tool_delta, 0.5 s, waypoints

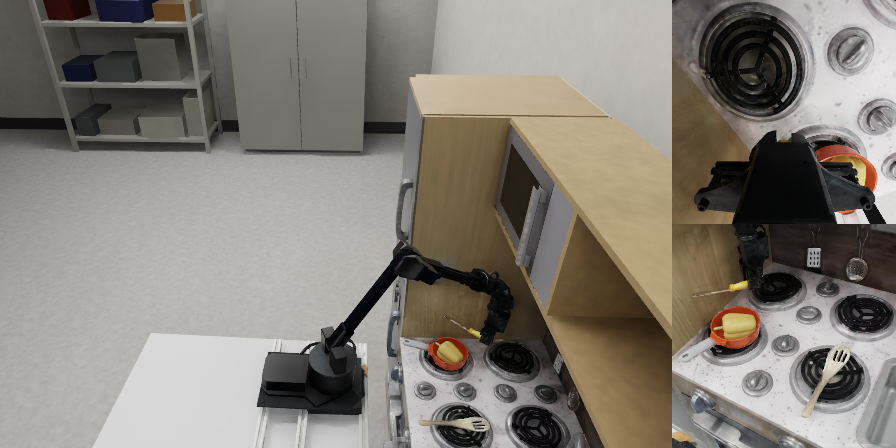R 378 896 893, -3 100 2, -56 0 -83, 14. Camera 970, 0 53 85, 100 0 0

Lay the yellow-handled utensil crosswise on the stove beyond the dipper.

R530551502503504575486
